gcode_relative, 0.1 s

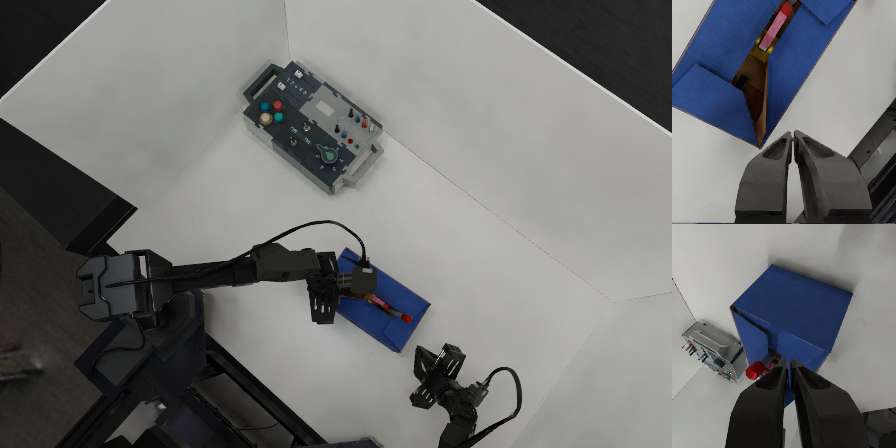R 296 -214 169, 31 55 -77, -88 -14 -46, 0. L 257 5 201, -4 -32 -95, -77 -59 23, 0. Camera 205 -39 1269, 17 13 -98, 64 -77 1

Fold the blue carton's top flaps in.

T2 G91 G1 X-4.0 Y-2.3 Z-18.3 A0.4 B-4.3 C-1.6 S0.0
